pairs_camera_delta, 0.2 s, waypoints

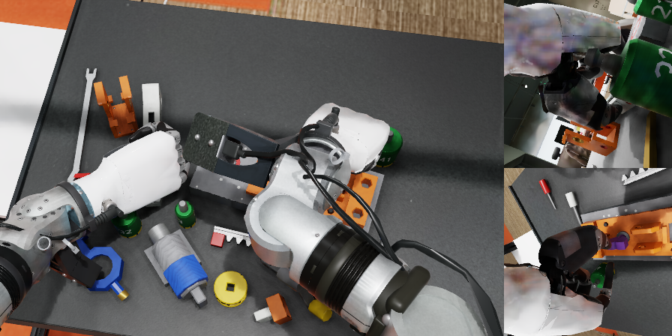R 80 -3 734, -2 41 91, 42 -83 38, 23, tips 11 86 182, 0 123 182, -11 82 116, -28 85 117, -46 87 119. L -131 -21 828, -6 -42 91, -100 7 -3, 21, tips 6 -82 183, -4 -122 179, -16 -84 118, -33 -83 117, -51 -87 118. Camera 765, 0 -41 -91

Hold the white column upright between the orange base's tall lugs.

R: position x=+0 y=+1 z=+0 rotation rx=+0.1 ry=+0.0 rz=-0.3 grip=+7 thumb thumb_x=+0 thumb_y=+1 thumb_z=+0 index index_x=+0 index_y=-1 index_z=+0 | L: position x=+1 y=-12 z=-30 rotation rx=-0.4 ry=+0.1 rz=+0.3 grip=-21 thumb thumb_x=+0 thumb_y=+0 thumb_z=+0 middle middle_x=+0 middle_y=+0 middle_z=+0
